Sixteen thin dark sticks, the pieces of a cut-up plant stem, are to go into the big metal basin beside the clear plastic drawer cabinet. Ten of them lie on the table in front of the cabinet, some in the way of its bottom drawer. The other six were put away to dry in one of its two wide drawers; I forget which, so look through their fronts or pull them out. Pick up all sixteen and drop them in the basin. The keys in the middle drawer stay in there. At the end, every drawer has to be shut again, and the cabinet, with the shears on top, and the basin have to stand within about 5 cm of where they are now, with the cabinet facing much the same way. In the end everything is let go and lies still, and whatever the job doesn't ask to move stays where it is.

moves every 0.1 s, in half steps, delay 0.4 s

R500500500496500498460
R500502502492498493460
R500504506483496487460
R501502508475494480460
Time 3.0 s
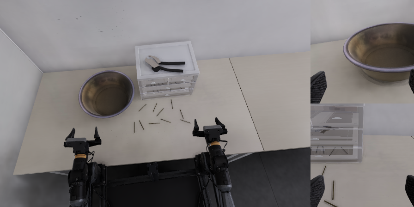C563 R563708327498526597600495503100 L413701316486519597598517511099

R501502512470492472470
R501506516466488467487
R501510518462486467500
R500510520462484467500
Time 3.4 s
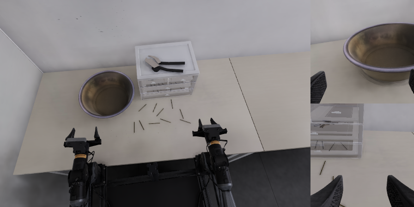C563 R563709327498532595600493504045 L413701316486519597598517511099

R500514524462482469500
R500516526462480469500
R494520526462478473500
R490522525462476477500
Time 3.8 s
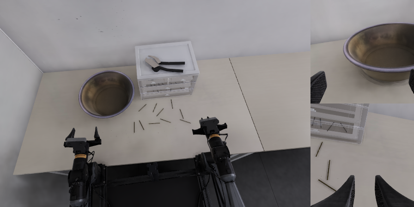C563 R563710329499551586597479513024 L413701316486519597598517511099

R484526525464474479500
R478528524463470481500
R474532524465470483500
R470534522465468483500
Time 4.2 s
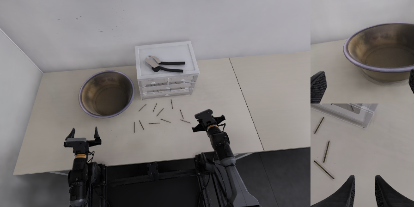C563 R563713333501569573590468530024 L413701316486519597598517511099

R466538519465466483500
R466540519465466485500
R467544517465466485500
R465546515465464487500
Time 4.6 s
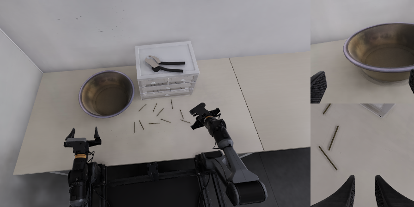C563 R560717338499583556580467550024 L413701316486519597598517511099

R465550513465464487500
R465552511465464487500
R467552505467468489500
R472546502471472492500
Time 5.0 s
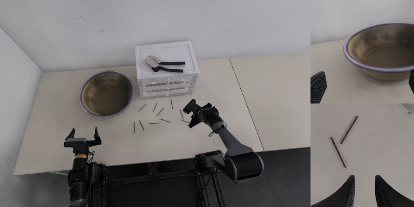C563 R555725341498593537566473570024 L413701316486519597598517511099

R476538500476476494500
R482526499482482497500
R486520499486486497500
R488518497488488497500
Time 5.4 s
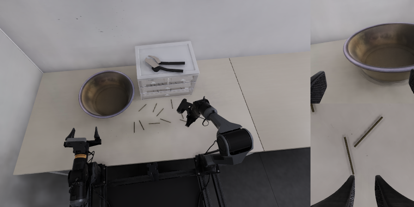C563 R550733343499598519550484585024 L413701316486519597598517511099

R488518497488490497500
R488518497488490497500
R488516497488490497500
R488516497490490497500
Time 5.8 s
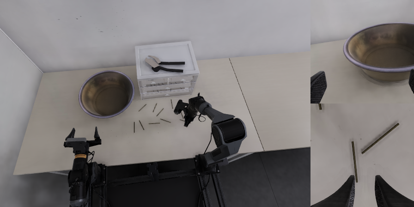C563 R548738344500600510541491591024 L413701316486519597598517511099

R490514497490492499500
R494508498494494500500
R496504496496496500500
R496500498
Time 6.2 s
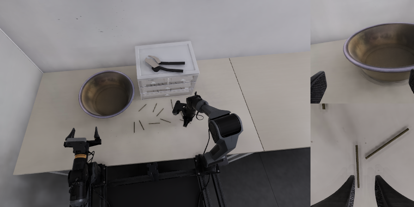C563 R546741344501600505536495593024 L413701316486519597598517511099

R496500498
R496502498
R496500498
R498500498
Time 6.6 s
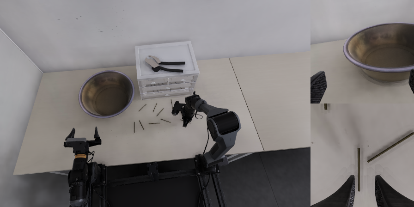C563 R546742344502600503534497594024 L413701316486519597598517511099

hold
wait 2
R496510496
R494518494498502500500
R493526491
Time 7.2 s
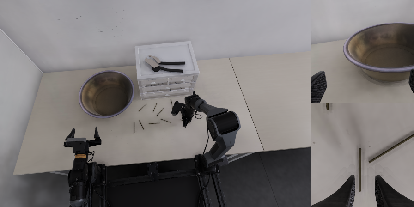C563 R546742344502600502533498594024 L413701316486519597598517511099

R493530491
R496526494
R498522496
R500518498
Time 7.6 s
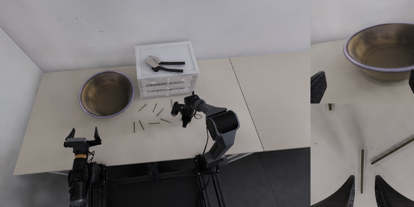C563 R545743343502600500532499595024 L413701316486519597598517511099

R500516498
R502512498
R502510498
R502508498
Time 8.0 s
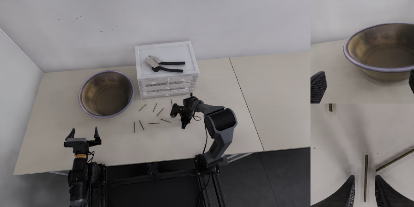C563 R544747343502600500532500595024 L413701316486519597598517511099

R502508498
R502508498
R502508498
R502508498502504500477
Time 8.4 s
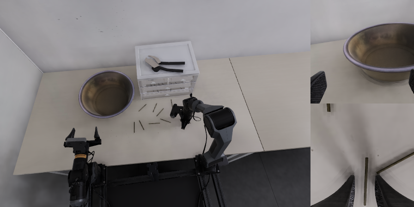C563 R544748343502600500532500595024 L413701316486519597598517511099

R500506498502504500477
R502506500502502500491
R500500500500500500500
R500500500
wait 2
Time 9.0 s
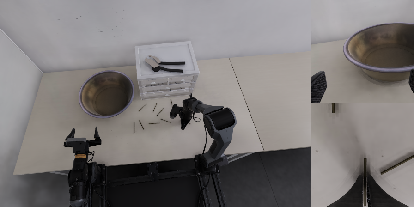C563 R543748341502600499533501594003 L413701316486519597598517511099

R504492504502502500498
R506482506
R481460513506506502498
R456438523510510507498
R421420530513516511498
R397416530513516515498
R385416529513518517498
R381416529511518519498
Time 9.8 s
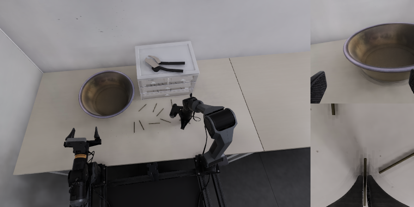C563 R542746343501600500534499594003 L413701316486519597598517511099

R396424524509518517498
R412434519507516515498
R423446516505514512498
R447464510503510508498
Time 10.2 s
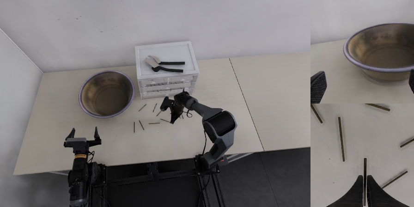C563 R526734348494599508542495591003 L413701316486519597598517511099

R447464510503508508498
R439460513505510510498
R427452516507512513498
R445460512505508508498
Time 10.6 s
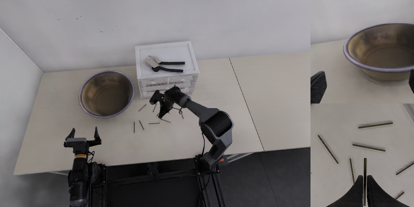C563 R511725352487598514549495587003 L413701316486519597598517511099

R445460512505508508498
R441460513505510508498
R429454517507512511498
R449462514507508509498
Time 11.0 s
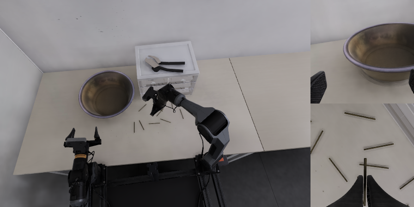C563 R500720354482597517554495584003 L413701316486519597598517511099

R449464516507508509498
R440464517507508509498
R428460520509510511498
R447468516507508509498
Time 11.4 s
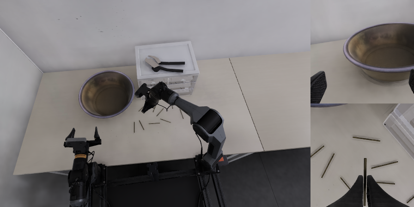C563 R489715355477595520559497581003 L413701316486519597598517511099

R444470518509508509498
R438472521509508511498
R424470526511510513498
R444474520509506511498
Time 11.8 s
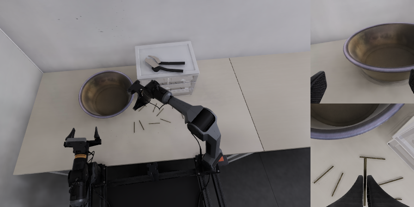C563 R479711358472593524562498578003 L413701316486519597598517511099

R442480524509506511498
R436486529511504513498
R423486536513506517498
R442486528511504513498
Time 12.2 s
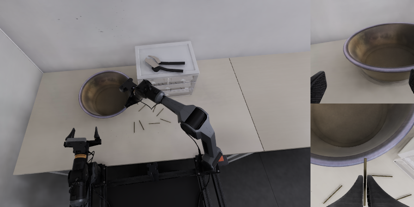C563 R468709361468590528566499575003 L413701316486519597598517511099

R441490532513502515498
R435496537513502515498
R424502542515500517498
R443498532513500513498
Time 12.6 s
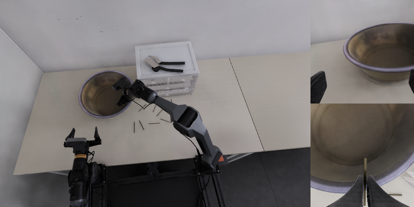C563 R457710364464588532568501574003 L413701316486519597598517511099

R447506532513500513498
R443512536515498515498
R435520541515498515498
R452510530513498511498
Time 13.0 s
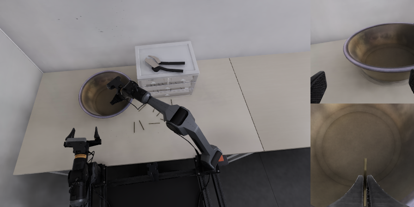C563 R447714369458584535568503573003 L413701316486519597598517511099

R458518525511496509498
R460526525513494509498
R458530527515494509498
R464524521513494507498
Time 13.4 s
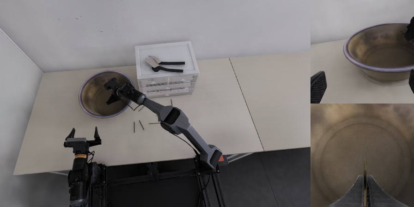C563 R438721374454580538568504574003 L413701316486519597598517511099

R473518516512494505498
R481508513512494505498
R485502511512494505498
R487498509510496503498
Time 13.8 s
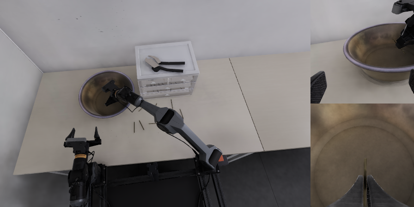C563 R433731377451577540566504575003 L413701316486519597598517511099

R490502505508496503498
R492502505508496501498
R491494507510496503498
R492494505508496503498
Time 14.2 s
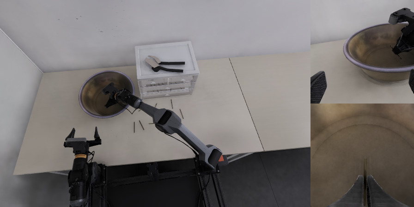C563 R430736378449576541565502576003 L413701316486519597598517511099

R492496505508496501498
R494494506508496501498
R494488506508496501498
R494478506508496503498
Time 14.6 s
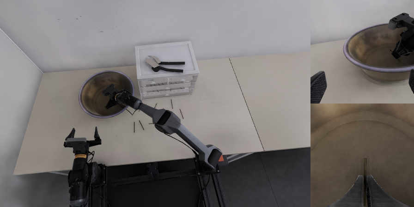C563 R430740378449576541564502577003 L413701316486519597598517511099

R494478506508498503498
R496480506506498502498
R496480506506498502498
R496482506506498502498
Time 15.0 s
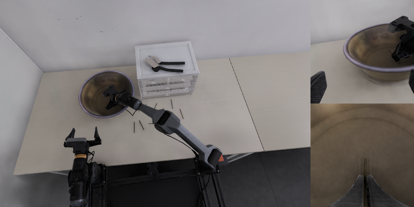C563 R430742378449576541563501577003 L413701316486519597598517511099

R496482504
R498484504
R498486502
R498490500
